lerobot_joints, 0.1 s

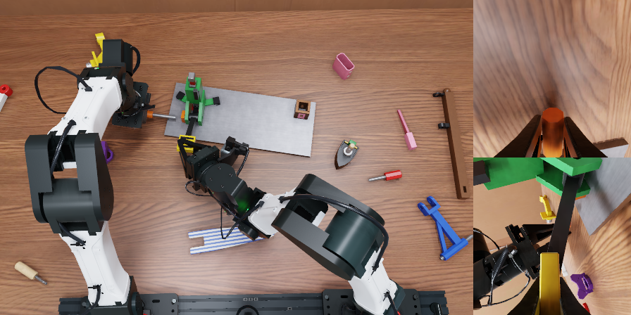R joints 54 121 48 60 14 107, 344 139 83, 76 61 -22, -32 5 -95, 10. L joints 0 122 87 -43 1 -81, 450 251 32, 22 -3 -98, 96 -15 22, 15. Camera 27 32 912, 33 -1 -95, -2 -100 0
{"right_j1.pos": 53.6, "right_j2.pos": 121.4, "right_j3.pos": 48.0, "right_j4.pos": 60.1, "right_j5.pos": 13.9, "right_j6.pos": 107.0, "right_grip.pos": 11, "left_j1.pos": 0.2, "left_j2.pos": 121.6, "left_j3.pos": 87.5, "left_j4.pos": -42.9, "left_j5.pos": 1.2, "left_j6.pos": -80.6, "left_grip.pos": 16}

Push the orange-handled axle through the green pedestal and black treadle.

{"right_j1.pos": 53.6, "right_j2.pos": 121.4, "right_j3.pos": 48.0, "right_j4.pos": 60.1, "right_j5.pos": 13.9, "right_j6.pos": 107.0, "right_grip.pos": 0, "left_j1.pos": 0.5, "left_j2.pos": 120.9, "left_j3.pos": 87.6, "left_j4.pos": -43.0, "left_j5.pos": 1.1, "left_j6.pos": -80.7, "left_grip.pos": 0}
